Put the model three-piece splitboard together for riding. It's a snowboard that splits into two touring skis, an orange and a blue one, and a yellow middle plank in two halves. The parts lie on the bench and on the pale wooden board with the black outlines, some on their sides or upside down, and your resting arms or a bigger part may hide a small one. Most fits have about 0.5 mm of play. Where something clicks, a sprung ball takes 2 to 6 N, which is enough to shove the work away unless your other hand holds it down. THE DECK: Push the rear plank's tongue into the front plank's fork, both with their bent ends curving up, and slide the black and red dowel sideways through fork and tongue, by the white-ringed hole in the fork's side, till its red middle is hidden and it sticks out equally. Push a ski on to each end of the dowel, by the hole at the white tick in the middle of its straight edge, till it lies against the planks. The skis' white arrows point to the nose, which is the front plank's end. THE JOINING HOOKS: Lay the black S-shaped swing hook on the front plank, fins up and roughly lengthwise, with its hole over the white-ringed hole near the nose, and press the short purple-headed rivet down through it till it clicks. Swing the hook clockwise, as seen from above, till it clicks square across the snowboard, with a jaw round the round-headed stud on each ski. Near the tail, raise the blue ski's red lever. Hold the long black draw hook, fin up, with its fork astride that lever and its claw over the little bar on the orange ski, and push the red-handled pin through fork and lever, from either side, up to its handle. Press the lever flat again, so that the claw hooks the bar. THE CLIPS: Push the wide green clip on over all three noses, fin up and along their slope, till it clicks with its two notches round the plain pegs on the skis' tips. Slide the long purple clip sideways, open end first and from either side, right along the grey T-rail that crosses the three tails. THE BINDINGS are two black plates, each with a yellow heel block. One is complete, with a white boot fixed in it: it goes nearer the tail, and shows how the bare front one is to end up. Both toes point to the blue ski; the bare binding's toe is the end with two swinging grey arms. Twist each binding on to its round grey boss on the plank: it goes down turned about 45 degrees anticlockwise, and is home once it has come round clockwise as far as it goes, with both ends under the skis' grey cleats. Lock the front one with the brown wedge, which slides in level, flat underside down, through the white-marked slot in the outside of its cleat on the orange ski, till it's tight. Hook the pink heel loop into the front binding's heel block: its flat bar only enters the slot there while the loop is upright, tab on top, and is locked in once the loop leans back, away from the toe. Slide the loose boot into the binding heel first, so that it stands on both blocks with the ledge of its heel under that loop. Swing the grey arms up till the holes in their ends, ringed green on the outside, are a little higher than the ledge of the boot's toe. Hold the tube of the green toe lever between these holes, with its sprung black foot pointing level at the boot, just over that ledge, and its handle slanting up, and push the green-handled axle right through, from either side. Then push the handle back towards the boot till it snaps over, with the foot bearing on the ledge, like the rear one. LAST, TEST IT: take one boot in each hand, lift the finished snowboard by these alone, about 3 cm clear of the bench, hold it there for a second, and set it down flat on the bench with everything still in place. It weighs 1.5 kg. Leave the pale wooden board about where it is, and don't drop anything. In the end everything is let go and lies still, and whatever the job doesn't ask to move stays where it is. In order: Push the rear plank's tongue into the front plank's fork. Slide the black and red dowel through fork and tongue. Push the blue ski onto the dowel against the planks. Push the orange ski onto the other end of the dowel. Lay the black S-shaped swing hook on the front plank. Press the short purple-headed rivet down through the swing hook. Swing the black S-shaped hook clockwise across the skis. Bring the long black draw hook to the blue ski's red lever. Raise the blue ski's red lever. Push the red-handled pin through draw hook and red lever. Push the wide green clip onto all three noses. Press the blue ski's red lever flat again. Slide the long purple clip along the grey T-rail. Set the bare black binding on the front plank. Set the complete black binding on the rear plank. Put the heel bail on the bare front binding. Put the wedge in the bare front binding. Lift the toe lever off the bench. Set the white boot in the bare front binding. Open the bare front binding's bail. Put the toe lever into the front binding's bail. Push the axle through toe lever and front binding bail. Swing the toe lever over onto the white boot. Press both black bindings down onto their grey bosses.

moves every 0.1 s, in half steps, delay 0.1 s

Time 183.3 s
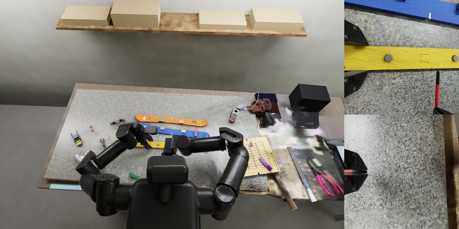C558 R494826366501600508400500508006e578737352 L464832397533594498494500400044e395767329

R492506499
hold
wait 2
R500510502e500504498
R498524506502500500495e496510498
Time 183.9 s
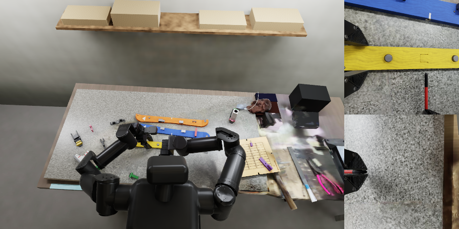C558 R493827366501600508400500507006e575739353 L464832397533594498494500400044e395767329

R500530506e494512498
R500518500e498506498
R500504500
hold
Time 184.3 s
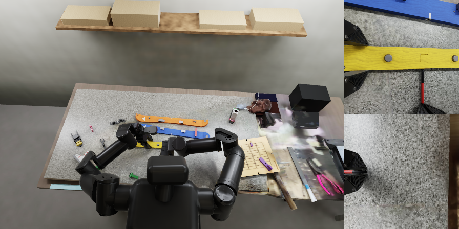C558 R493831367501600509400501507006e574740353 L464832397533594498494500400044e395767329

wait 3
R500500502
hold
R500500504
R500500504
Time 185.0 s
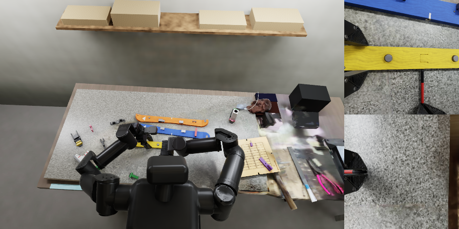C558 R493831367501600509400501507006e574740353 L464832397533594498494500400044e395767329

R500498506
R500498506
R498498506
R498498506
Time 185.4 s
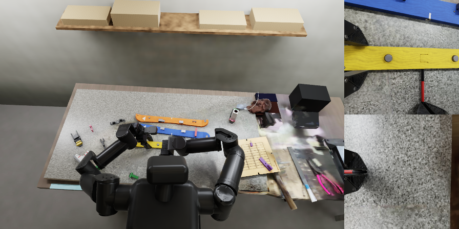C558 R493832368501600508400501507006e574740353 L464832397533594498494500400044e395767329

R498498506
R499498508
R499498508
R499498510
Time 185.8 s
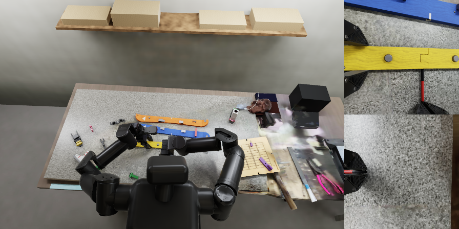C558 R493832368501600508400501506006e573740353 L464832397533594498494501400044e395767329

R501498512
R499498512
R499496512
R501496514
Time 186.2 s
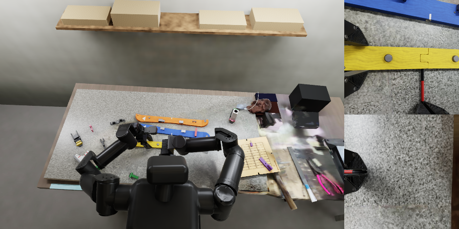C558 R493832368501600507400501506006e573740353 L463832397533594499494501400044e395767329

R501496516
R499496518
R499496518
R499496516
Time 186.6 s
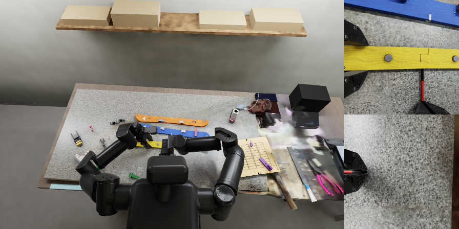C558 R493832369501600507400501506006e573740353 L463832397533594499494501400044e395767329

R501496514
R501498508
R498498506
R498496506
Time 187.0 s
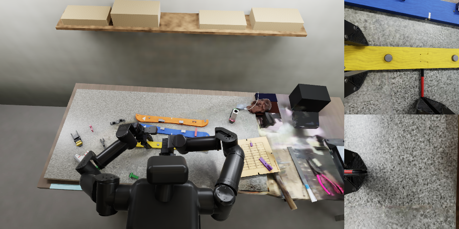C558 R494832370501600508400501506006e573739353 L464832396534594498493500400044e395767329

R498496506
R498496504
R498496504
R498498504
R498498504
R498496504
R498496504
R498498504
R499498512
R499496518
R499496514
R499496512
R499498514
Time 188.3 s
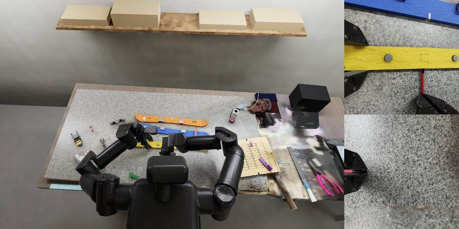C558 R494832372501600508400501507006e573739354 L464832397533594498494501400044e395767329

R501498516
R501496514
R501496512
R499498514
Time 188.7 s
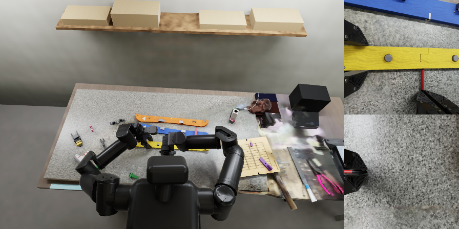C558 R494832374501600508400501506006e573739354 L464832397533594498494501400044e395767329

R499498512
R501496510498500502495
R501496510
R501498512
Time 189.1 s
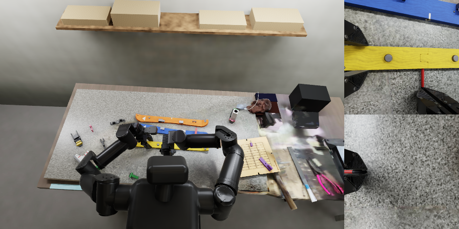C558 R494832376501600507400500506006e572738354 L464832397533594498494501400044e395767329

R501498508
R501498508
R501498508
R501498508
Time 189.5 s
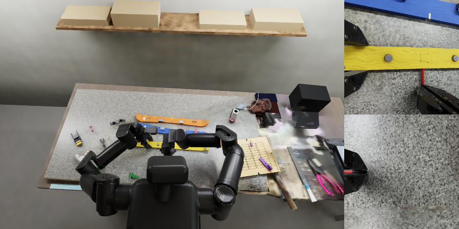C558 R494832377500600507400500506006e572738354 L464832397533594498494501400044e395767329

R500498506
R501498508
R501498508
R501498508
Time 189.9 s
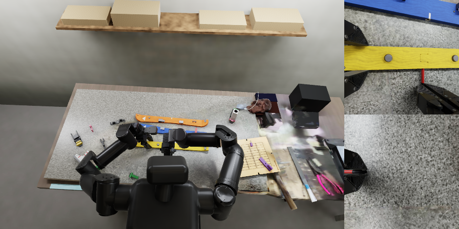C558 R494832378500600507400500506006e572738354 L464832397533594498494500400044e395767329

R501498508
R501498510
R501498510
R500498506
